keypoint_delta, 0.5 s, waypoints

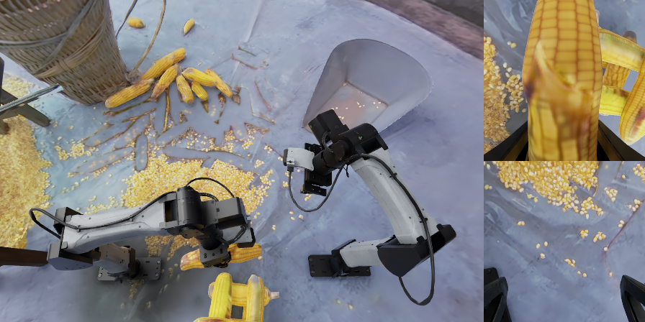R 195 672 336, -26 96 12, 14 -9 99, 98. L -41 700 118, 25 94 -24, 18 -29 -94, 52. Camera 930, 1 87 50, 100 -1 0

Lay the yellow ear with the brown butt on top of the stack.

R515498518497498493492499503 L545503438477506515508485439
